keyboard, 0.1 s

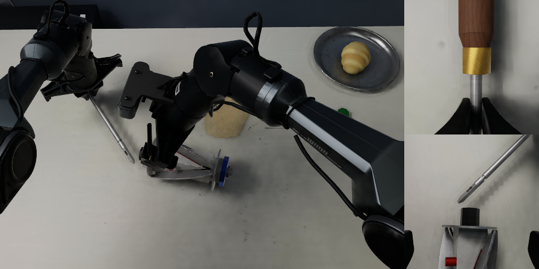R -76 511 292, -47 88 9, 21 1 98, 99. L -247 608 450, -15 97 17, 83 3 56, 10. Camera 640, 0 87 49, 100 0 0

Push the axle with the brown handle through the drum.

L> a15 r2 s12 q5 l1 x10
